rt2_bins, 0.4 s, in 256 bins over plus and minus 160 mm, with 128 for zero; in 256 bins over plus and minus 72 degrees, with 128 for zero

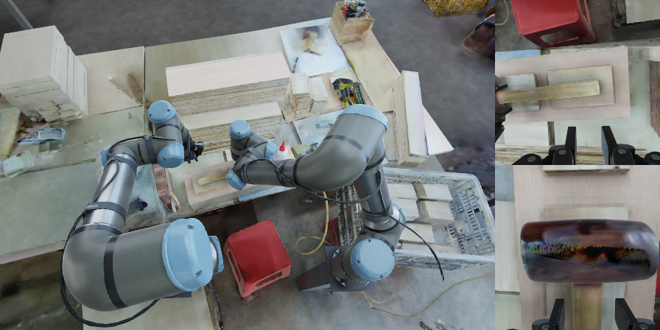R 464 67 149, 0 -1 -100, -96 -28 1, 48. L 411 257 335, 2 -10 -99, -19 98 -10, 26. Camera -111 49 1242, 47 -1 -88, -3 -100 0

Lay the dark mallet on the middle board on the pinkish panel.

0 123 113 206 129 127 131 84 128 128 128 128 128 128 181
